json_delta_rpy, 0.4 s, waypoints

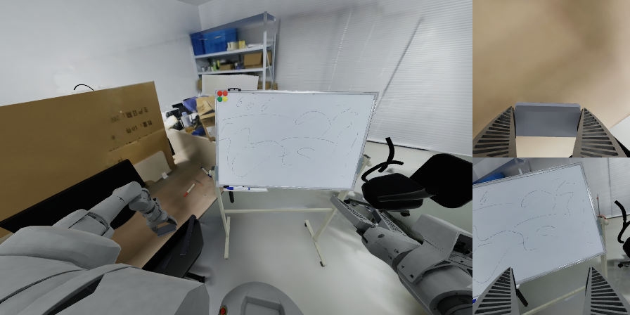R 364 -245 278, 94 3 -34, -8 -95 -30, 119. L 387 610 -133, 11 8 -99, 54 -84 -1, 107. Base. Head 12 36. Camera 49 37 674, 79 20 -58, 19 -98 -8

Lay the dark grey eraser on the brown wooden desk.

{"right": {"position": {"x": -0.3, "y": -0.1, "z": 0.1}}, "left": {"position": {"x": 1.8, "y": 2.9, "z": -5.5}, "rotation": {"roll": 0.1, "pitch": -0.5, "yaw": 0.0}, "grip": 0.80}, "base": {"forward": -0.4, "left": 0.1, "turn_left": 0.0}}
